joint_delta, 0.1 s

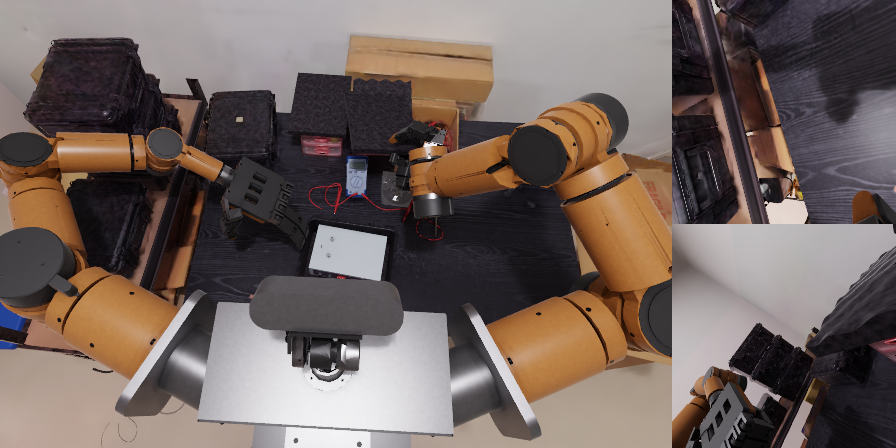R joints 22 96 110 78 111 -34 22, 545 -122 264, 54 84 -3, 16 -7 99, 0, tips -100 -84 138, -90 -101 132, -44 -76 96, -37 -90 44, -18 -109 36. L joints 5 35 15 -99 25 -31 -94, 299 234 201, -14 44 -89, 42 -79 -45, 150, tips -95 48 166, -181 206 118, -155 228 116, -37 91 41, -19 109 34. Camera -141 -19 1194, 42 3 -91, 5 -100 -1

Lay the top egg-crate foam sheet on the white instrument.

R524501479545469535506500t501500501i500500500r500500500l500500500 L482500508501508492487499t500500500i500500500m500500500r500500501l500500500
